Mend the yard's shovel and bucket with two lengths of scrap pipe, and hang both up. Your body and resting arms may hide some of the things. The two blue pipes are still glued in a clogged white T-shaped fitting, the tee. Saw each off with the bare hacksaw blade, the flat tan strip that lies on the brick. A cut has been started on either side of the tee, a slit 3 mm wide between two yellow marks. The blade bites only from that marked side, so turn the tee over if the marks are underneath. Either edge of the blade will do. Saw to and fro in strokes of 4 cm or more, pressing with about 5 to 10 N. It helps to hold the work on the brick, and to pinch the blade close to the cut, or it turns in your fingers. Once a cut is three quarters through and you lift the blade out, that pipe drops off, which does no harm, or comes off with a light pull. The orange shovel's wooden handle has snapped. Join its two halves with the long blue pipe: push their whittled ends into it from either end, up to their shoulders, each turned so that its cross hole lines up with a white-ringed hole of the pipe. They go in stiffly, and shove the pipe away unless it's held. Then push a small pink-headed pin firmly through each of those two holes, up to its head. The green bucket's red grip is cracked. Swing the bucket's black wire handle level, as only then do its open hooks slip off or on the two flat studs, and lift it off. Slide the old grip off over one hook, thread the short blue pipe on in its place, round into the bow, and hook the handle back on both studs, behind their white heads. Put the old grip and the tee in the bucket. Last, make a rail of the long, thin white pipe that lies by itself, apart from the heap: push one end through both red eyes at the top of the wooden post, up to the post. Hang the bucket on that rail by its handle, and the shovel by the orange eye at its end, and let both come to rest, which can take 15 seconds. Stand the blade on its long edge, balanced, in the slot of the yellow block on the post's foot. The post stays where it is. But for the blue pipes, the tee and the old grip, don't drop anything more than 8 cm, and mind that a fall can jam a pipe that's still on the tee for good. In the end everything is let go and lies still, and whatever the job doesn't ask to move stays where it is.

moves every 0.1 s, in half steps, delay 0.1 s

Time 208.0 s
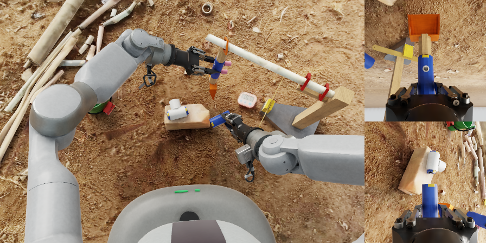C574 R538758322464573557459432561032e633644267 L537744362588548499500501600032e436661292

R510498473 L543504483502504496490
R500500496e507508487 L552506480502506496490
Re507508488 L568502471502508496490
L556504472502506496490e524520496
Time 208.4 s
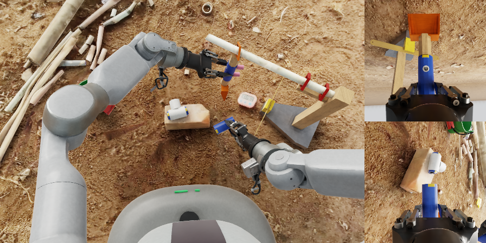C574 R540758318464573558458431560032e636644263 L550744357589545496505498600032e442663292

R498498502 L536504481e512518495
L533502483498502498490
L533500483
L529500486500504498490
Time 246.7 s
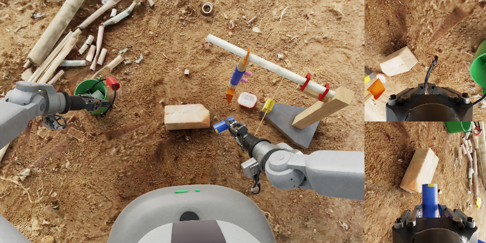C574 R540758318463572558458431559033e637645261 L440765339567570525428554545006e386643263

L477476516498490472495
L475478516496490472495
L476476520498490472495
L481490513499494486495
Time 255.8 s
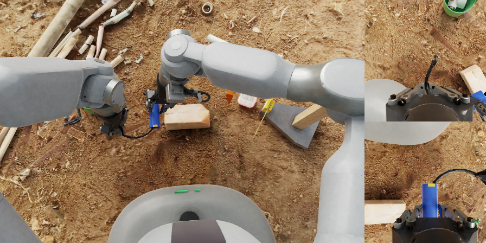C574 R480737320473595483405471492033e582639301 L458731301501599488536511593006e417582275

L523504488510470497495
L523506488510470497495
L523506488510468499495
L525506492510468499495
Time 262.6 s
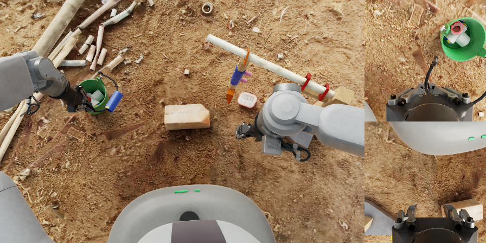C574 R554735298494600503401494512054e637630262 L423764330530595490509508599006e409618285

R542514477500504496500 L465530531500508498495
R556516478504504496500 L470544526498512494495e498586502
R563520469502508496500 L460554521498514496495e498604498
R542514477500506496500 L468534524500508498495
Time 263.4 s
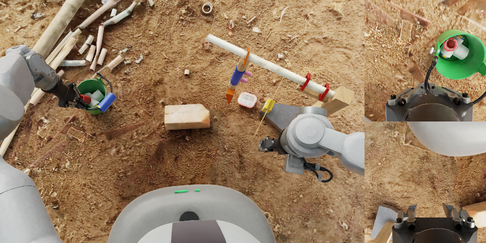C574 R572741291500600506401499517054e646632246 L415776335532593484520510598006e409642285

R519504493502502498500 L500512504e487518489
R517506491 L502508506
R515506491 L498506504
R513506493500502500500 L498506504
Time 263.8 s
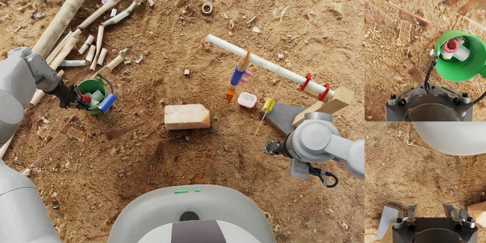C574 R575741290501600507402500518054e647632241 L415778335532593485519509598006e409645284

R513504493 L500508504
R513504493500502498500 L502508504
R510504495 L500504502e489512491
R504502498 Le489506491
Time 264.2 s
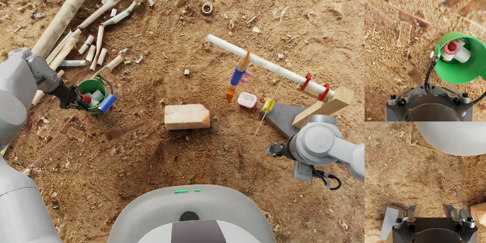C574 R577742289502600507402501519054e648632240 L414779335532593484520510598006e409646284

L502500504
hold
hold
hold
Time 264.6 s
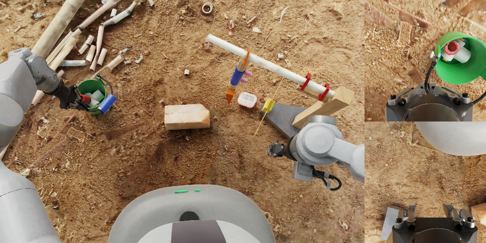C574 R577742289502600507402501519054e648632239 L414779335532593485519509598006e408647283

hold
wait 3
L500502500504500498495
L498504500508502497495
L496502496
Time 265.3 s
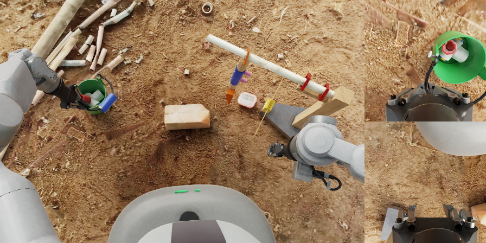C574 R577742288502600507402501519054e648632239 L415780336533593488520506598006e407647283

hold
hold
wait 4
L498508500
L498516500
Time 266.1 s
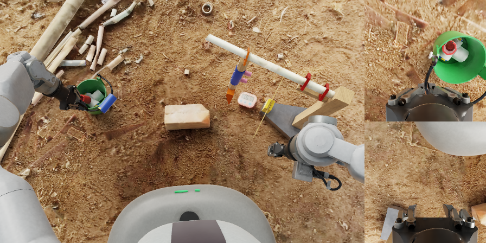C574 R577742289502600507402501519054e648632239 L414780336534593488520505598006e407647282

L500514498
L500512500
L500512502
L500514500e497520492
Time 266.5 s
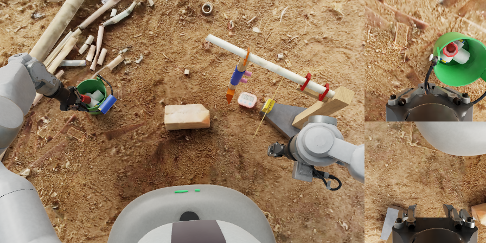C574 R577742289502600507402501519054e648632239 L414783336534593488520505598006e407649282

L500512500e495522490
L500514500
L498514500
L498508500
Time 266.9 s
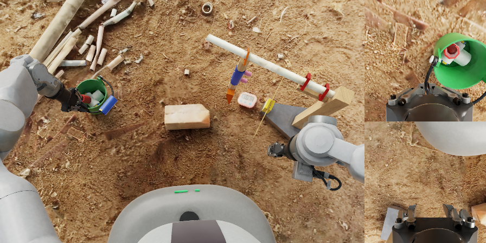C574 R577742289502600507402501519054e648632239 L414786335534593488520505598006e407652281

hold
hold
hold
hold
L500506498507500513495
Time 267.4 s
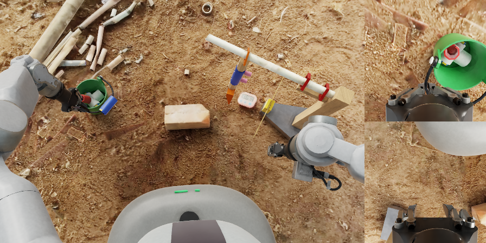C574 R577742289502600507402501519054e648632239 L414786336534593488520505598006e407651281

L498512500514502523495
L509512491514506523495
L513514487514506523495
L509514489514504523495
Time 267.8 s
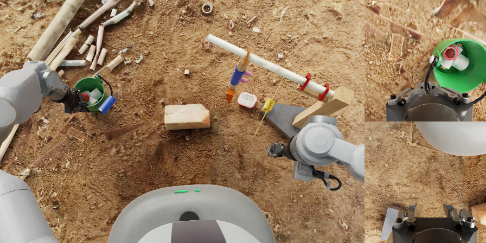C574 R577742289502600507402501519054e648632239 L412788338515599500521497598006e405643282

L509514489514504523495
L507514490516504523495
L509514493516504523495
L507514492514504523495
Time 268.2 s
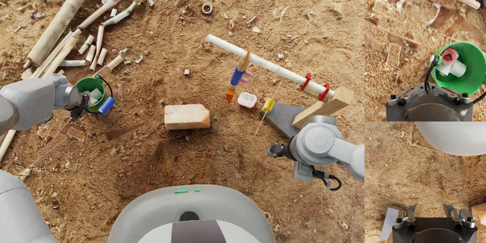C574 R577742289502600507402501519054e648632239 L411791338494599514524488596006e407638284

L506514494514504521495
L504512494515502519495
L502512494513502519495
L504508494507502513514e523504514
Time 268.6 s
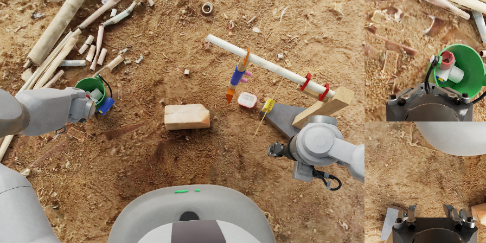C574 R577742289502600507402501519054e648632239 L411793338481595523527482595006e409638286

L506504494502502502512e515498511
L502502496500502500509
hold
hold
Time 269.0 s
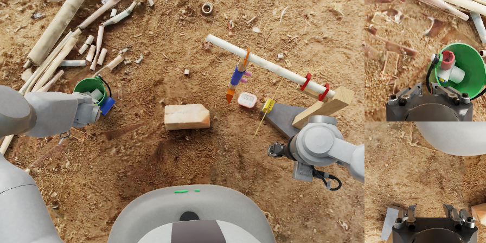C574 R577742289502600507402501519054e648632239 L411794337480595524528482594016e411638287

hold
hold
L509456489500496498540
L518416479500494498540
L515438485500496498540
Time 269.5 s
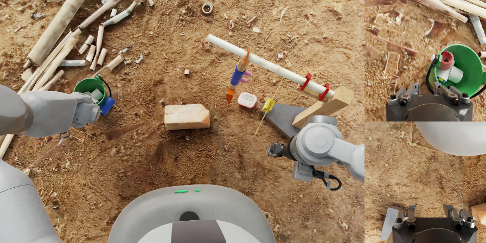C574 R577742289502600507402501519054e648632239 L412785337479595525525481595046e410634286

L513484485498500498540
L501504488498500500539
L498500496500500500526
L498500496500500500511
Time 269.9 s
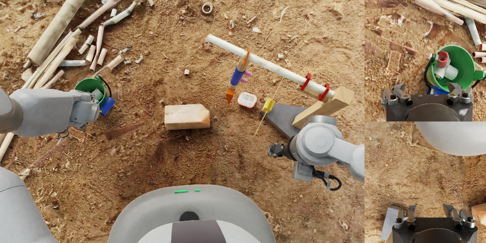C574 R577742289502600507402501519054e648632239 L414783335480595524525481595093e408629285

hold
hold
hold
L502496500502484494500
L504492498505470488500
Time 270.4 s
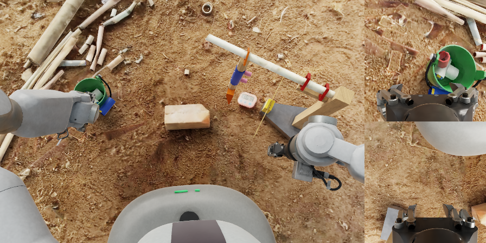C574 R577742289502600507402501519054e648632239 L413783334480595524521480596095e406629284

L506494500505466486500
L508498497505464486500
L508500499505464486500
L508500499505464486500
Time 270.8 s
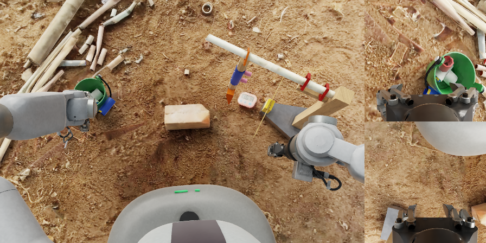C574 R577742289502600507402501519054e648632239 L414782334483596523493476597095e401630280

L508500501505464486500
L508498501507466487500
L508500501507466487500
L508502497505464488500e487510487
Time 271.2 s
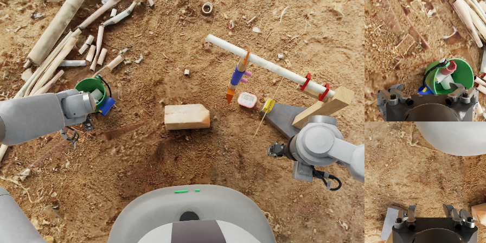C574 R577742289502600507402501519054e648632239 L415781334486596524466473590095e396633276

L510500499505464488500e491508491
L510500501505466488500
L508502497505464488500
L508502497505464488500
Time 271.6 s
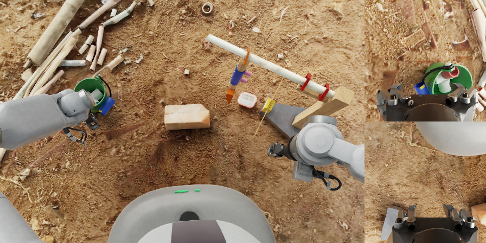C574 R577742289502600507402501519054e648632239 L416781334488596524442474577095e393635273

L510500499505464488500e494508494
L510500501505464488500e500504498
L512500503503466490500
L512500505503464492500
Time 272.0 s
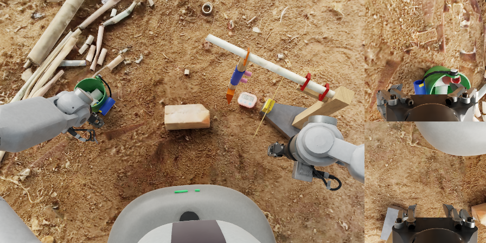C574 R577742289502600507402501519054e648632239 L418781334489597523420477555095e392638271

L510502505503464492500
L508500507501464492500
L507500509501462492500e509506509
L509500513500462494500e513504513
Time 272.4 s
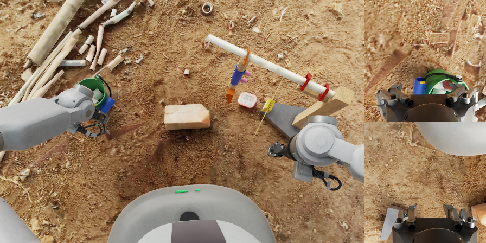C574 R577742289502600507402501519054e648632239 L420782334488597520406482531095e392641271

L509500513498464494500
L509500515498464494500
L507502515498462494500
L509502515498462494500
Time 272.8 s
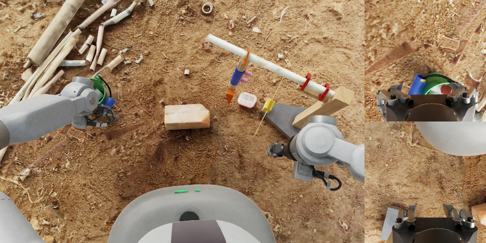C574 R577742289502600507402501519054e648632239 L422782335488598515401487508095e394643273

L507504515498464494500
L507506515498464494500
L507506515498462494500
L507506517498462494500
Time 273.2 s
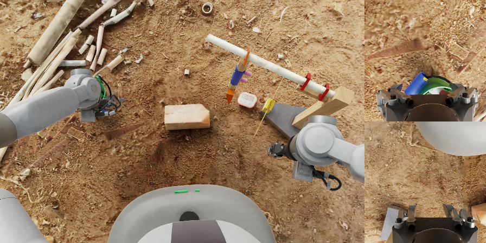C574 R577742289502600507402501519054e648632239 L424783337489599510402491481095e397646274

L505508516498462494500
L505510514498462494500
L505510514499462492500
L505510514499462492500
